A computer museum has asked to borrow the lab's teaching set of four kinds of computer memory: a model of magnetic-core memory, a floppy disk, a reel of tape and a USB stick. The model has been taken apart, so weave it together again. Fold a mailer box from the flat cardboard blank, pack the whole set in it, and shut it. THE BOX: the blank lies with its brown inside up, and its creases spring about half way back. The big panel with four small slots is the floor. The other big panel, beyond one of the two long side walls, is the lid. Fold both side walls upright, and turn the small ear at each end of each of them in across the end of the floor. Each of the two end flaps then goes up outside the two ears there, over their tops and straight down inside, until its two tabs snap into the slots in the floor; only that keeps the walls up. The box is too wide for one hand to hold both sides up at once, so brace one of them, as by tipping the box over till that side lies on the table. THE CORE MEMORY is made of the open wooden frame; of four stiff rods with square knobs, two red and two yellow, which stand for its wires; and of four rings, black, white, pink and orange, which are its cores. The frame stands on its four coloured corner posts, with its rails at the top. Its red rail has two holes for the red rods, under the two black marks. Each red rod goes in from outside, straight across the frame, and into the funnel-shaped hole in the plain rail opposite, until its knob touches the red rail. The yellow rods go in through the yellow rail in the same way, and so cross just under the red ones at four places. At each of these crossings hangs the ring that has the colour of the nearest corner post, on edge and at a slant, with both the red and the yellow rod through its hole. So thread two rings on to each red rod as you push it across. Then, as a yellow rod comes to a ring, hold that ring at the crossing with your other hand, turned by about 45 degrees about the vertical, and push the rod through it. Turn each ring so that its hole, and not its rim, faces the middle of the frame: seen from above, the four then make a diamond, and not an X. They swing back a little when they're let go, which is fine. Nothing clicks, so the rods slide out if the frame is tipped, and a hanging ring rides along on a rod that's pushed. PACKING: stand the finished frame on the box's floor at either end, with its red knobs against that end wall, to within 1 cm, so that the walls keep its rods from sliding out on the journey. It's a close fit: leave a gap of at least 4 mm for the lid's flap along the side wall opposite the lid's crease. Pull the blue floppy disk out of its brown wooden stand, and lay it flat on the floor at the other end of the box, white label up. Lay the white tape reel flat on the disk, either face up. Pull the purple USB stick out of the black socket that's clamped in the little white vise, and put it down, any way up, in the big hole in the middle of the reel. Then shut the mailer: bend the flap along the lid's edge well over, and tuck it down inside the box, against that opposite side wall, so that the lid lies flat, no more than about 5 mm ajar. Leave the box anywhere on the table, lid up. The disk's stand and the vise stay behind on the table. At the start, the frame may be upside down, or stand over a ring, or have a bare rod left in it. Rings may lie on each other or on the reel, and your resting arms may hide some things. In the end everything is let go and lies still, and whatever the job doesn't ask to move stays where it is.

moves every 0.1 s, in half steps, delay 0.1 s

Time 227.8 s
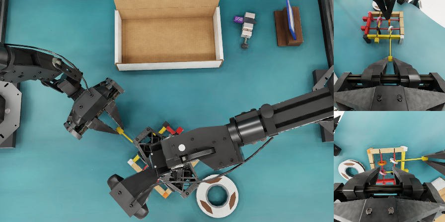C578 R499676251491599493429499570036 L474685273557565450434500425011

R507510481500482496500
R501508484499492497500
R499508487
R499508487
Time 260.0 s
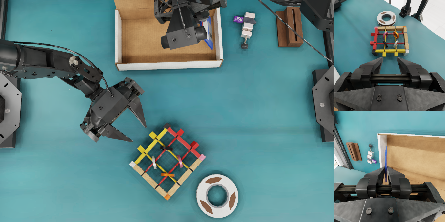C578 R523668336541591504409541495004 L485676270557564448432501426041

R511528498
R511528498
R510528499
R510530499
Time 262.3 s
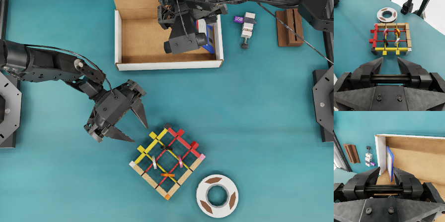C578 R525674336542591503409542496036 L486682270557564448433500426041

L504514490
R486512500 L508502488
R471524501 L512500484
R460534500 L515498484
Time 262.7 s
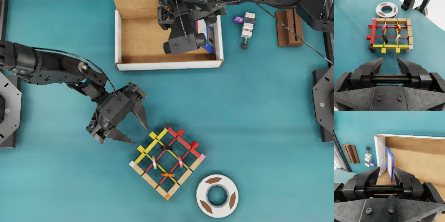C578 R525676336543590503410543496036 L486685270556564448433498426041

R458538499 L513498487
R460540496 L511496490
R461540494 L511496490
R467536493 L509496489
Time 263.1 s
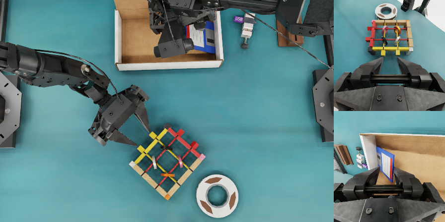C578 R520684337544590502410544497036 L487685269556564448432499426041

R473530495 L508498491
R473516495 L508498491
R470504495 L507498493
R467496493 L507496493
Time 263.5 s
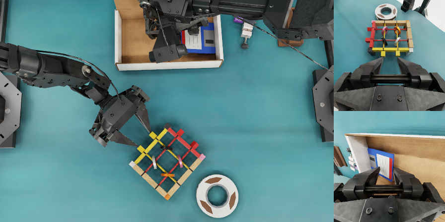C578 R517690337544590502410544496036 L488685268556564448432499426041

R467490493 L507496493
R472460492 L503500495
R478430491 L502500497
R480412490
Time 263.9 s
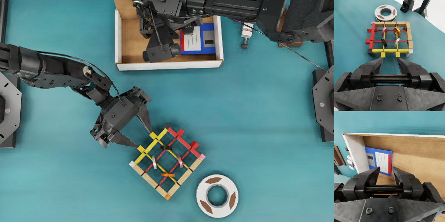C578 R514688337544590502410544497036 L488685267556564447432499427041

R481424493501498506500
R499434471501494510500
R518440450500492514500
R526444436499490516500
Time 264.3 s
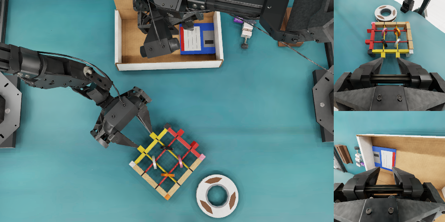C578 R514679335544590502410544497036 L489685267556564447432499427041

R535456430499492516500
R541466429500492514500
R542470427500492514500
R529476443500494512500
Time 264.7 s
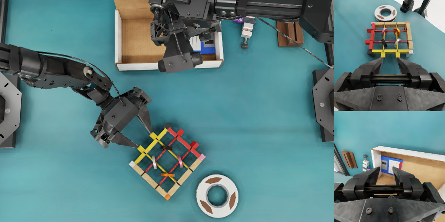C578 R522674324538593503408538493036 L489685267556564447432499427041

R526480441500494512500
R528484433500494512500
R532484421499492513500
R522486436498492511500
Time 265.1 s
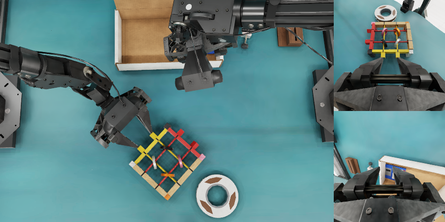C578 R528672314533594503406533491036 L489685267556564447432499427041

R518492434498494511500
R517498428498494511500
R519500415497492512500
R513498430498492511500
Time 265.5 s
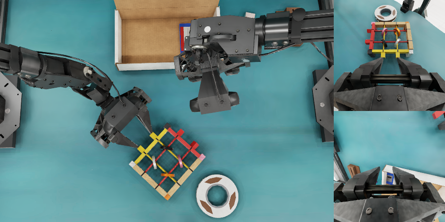C578 R532672303528596503405528488036 L489685267556564447432499427041

R511500431498494511500
R509506425498494511500
R510510414498492511500
R505506429497492508500
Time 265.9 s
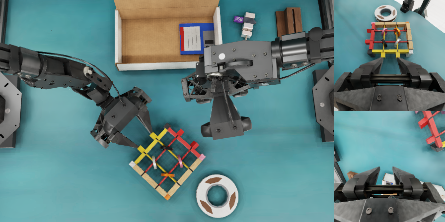C578 R534673291522597504404523485036 L489685267556564447432499427041

R505506429497494508500
R507508426498496511500
R510510414497492512500
R507506429496492510500
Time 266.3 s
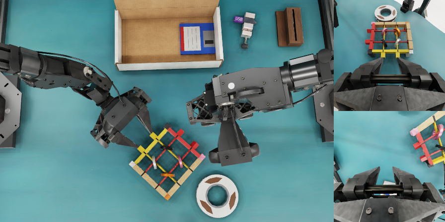C578 R536676279518598503403518482036 L489685267556564447432499427041

R506506428496494510500
R508508424498494511500
R510510414498492511500
R507508429497492508500
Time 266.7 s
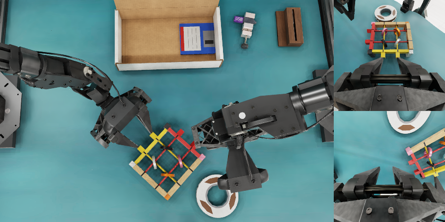C578 R537678267513599503403513479036 L489685267556564447432499427041

R507508429497494508500
R509512425496494510500
R511514415498492511500
R512514429497492508500
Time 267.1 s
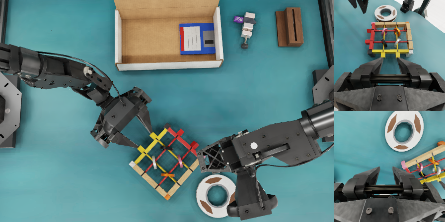C578 R538679255507600502403507476036 L489685267556564447432499427041

R509514442500494504500
R506514449500496504500
R505512451500496504500
R503508454498496506500
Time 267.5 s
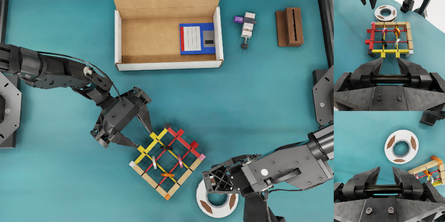C578 R540681246504600502404504474036 L489685267556564447432499427041

R501506461498496503500
R497504467
R496502469498498503500
R493500470498498506500
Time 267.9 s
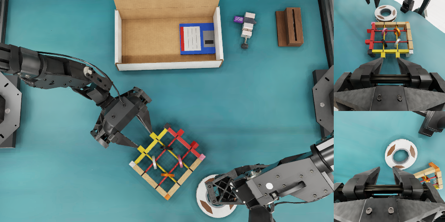C578 R542682242503600502404503473036 L489685267556564447432499427041

R493502470498498506500
R494500468497496505500
R494500475
R494498480
